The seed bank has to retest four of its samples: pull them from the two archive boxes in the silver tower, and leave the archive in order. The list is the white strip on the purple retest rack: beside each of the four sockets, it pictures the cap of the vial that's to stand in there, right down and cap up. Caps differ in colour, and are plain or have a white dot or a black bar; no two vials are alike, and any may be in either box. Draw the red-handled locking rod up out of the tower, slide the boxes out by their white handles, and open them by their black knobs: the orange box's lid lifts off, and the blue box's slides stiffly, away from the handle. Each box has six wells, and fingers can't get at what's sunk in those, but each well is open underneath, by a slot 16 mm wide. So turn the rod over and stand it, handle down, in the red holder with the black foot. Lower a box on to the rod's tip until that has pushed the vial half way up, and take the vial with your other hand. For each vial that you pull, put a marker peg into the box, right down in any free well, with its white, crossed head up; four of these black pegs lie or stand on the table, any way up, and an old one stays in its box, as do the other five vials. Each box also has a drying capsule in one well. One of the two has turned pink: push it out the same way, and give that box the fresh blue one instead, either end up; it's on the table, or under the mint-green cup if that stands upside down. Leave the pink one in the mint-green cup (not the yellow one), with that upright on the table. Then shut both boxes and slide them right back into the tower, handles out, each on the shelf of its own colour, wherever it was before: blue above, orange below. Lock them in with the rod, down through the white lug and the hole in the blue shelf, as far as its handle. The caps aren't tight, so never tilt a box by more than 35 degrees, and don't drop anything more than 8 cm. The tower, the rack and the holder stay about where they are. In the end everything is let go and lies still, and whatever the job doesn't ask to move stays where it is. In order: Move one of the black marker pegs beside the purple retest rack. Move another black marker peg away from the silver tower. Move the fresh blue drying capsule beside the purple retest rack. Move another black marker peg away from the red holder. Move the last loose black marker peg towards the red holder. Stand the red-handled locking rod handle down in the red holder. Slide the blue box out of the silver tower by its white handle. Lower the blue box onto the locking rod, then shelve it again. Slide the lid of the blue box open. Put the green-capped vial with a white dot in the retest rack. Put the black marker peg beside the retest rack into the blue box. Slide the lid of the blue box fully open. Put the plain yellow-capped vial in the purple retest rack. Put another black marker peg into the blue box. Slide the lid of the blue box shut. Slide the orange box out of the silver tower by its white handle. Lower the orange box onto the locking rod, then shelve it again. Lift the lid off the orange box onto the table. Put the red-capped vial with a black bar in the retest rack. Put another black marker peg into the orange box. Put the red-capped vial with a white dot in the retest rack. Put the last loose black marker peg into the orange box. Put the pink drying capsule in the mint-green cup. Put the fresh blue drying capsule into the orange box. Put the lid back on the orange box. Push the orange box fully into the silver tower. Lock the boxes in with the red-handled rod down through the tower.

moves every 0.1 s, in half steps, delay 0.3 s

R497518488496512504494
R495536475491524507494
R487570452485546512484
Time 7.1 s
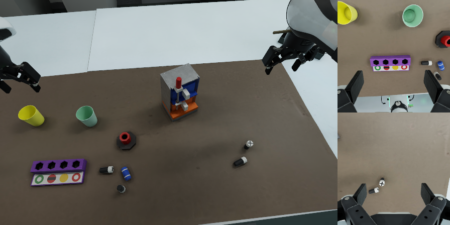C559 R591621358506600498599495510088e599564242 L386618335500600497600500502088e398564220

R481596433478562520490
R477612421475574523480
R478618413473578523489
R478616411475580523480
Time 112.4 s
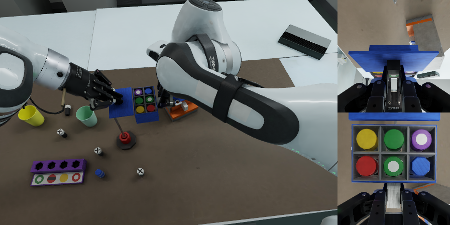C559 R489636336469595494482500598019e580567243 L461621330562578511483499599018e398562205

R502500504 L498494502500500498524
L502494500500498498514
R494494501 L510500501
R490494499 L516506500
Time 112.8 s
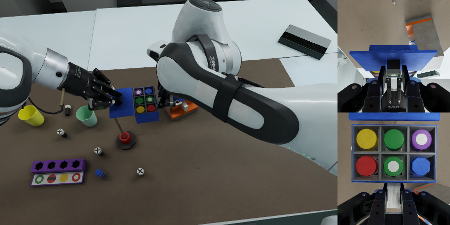C559 R490637337470595494482501598019e580567243 L459619331562577512484498599040e397562205

R490494499 L514488502
R490494499 L514468502
R492494499 L486478500500484484500
R494494501 L458492501503468470500
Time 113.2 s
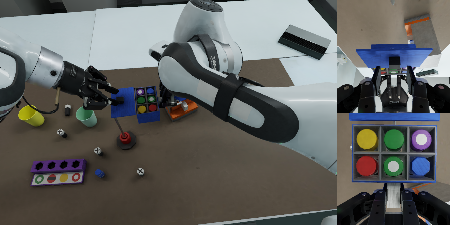C559 R490637337470595494482501598019e580567243 L459618330562577513484497599042e397562203

R472496499 L446520498506464468500
R452500497500500498490 L441544489505468472500
R422504491 L462538484504480482500
R399510488498502496490 L481522486503488490500
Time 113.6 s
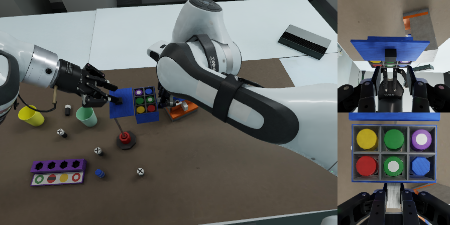C559 R489636336469595494482500598019e579567243 L456616332569570519474499596042e396562201

R383510487498504496490 L495506491502494496500
R373508488496504496490 L504500498
R373508488496504496490 L506498501
R380510492496504496490 L506498503
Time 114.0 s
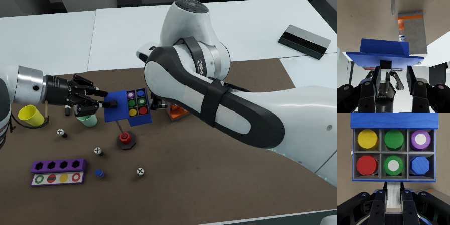C559 R479636334471595495479499598019e574570244 L451621330572565525466501594042e393562195

R403512499496506496490 L506500503
R427514502496506496490 L504500500
R457518505496506498490
R477518507496506500490
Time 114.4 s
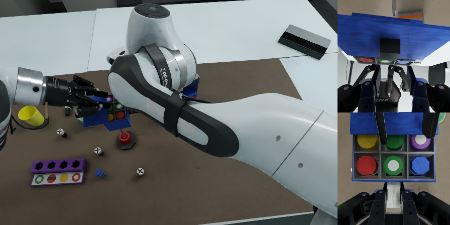C559 R461637331472596495478499598019e564575247 L451621330572564526466500594042e393562195

R489520507494506499490
R495520506494508501490
R495532506494508501490
R495544506496508502490
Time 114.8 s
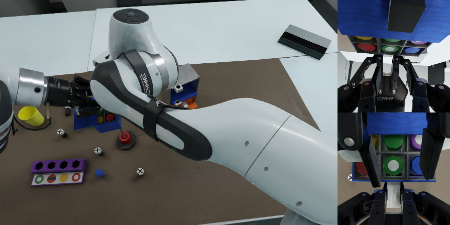C559 R456640331474596495477499597019e559579249 L452621330572564527465500594042e393562195

R496556504496506502490
R496562504496506504490
R496548502496506504490
R496530502496506504490
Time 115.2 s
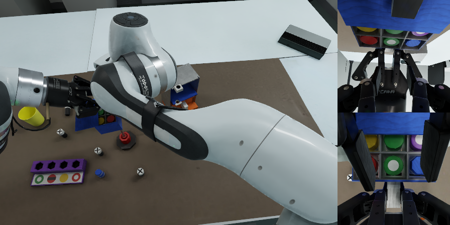C559 R456644331475597495478500598019e558580249 L452621330572564527465500594042e393562194

R498516502498504504490
R498508502497504506490
R498508502497504506490
R498508502497504506490
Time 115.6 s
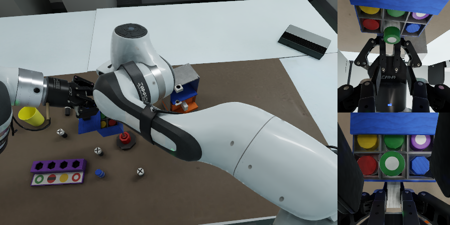C559 R456649331476597494479500598019e557580250 L452621330572564527465500594042e393562194

R500508500
R502504498
hold
R502496496
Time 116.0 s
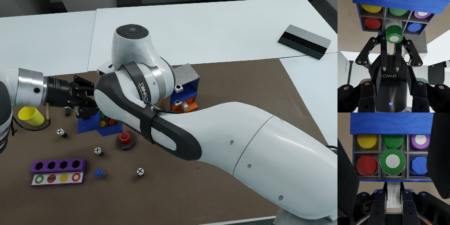C559 R456649332474596494480500598019e557580250 L452621330572564527465500594042e393562194

R502494496
R502494496
R502496496
R502498496
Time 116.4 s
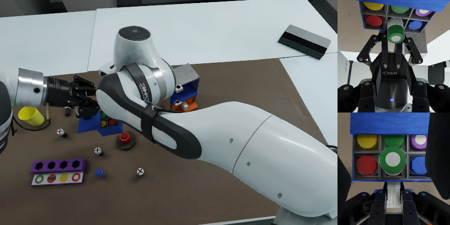C559 R456650332473596494481501598019e558580250 L452621330572564527465500594042e393562194

hold
hold
hold
hold
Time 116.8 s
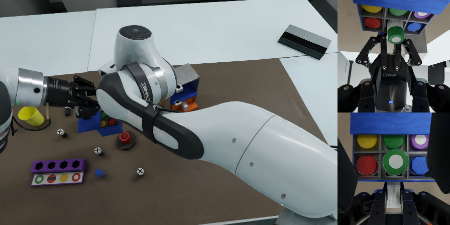C559 R456649331473596494481501598019e558580250 L452621330572564527465500594042e393562194

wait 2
L498518502
L496536502
L496558502
L494572501
L496574504
L495568506
